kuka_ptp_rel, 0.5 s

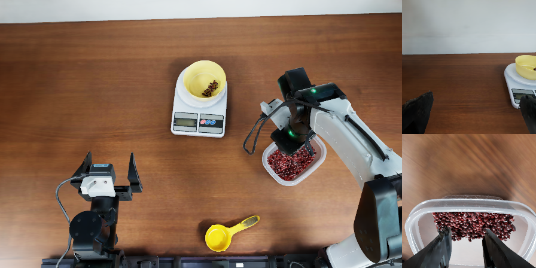R joints 14 99 70 -62 0 -24, 296 -174 97, -2 0 -100, 62 -78 -1, 28. L joints -1 2 1 -6 -1 1, 244 246 185, 99 1 -13, 1 -100 0, 95. Camera 41 31 905, 34 2 -94, -1 -100 -2

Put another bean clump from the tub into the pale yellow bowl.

R: PTP_REL {A1 -0.51, A2 2.08, A3 -6.46, A4 9.63, A5 -0.13, A6 -0.14}
R: GRIP(27.9)
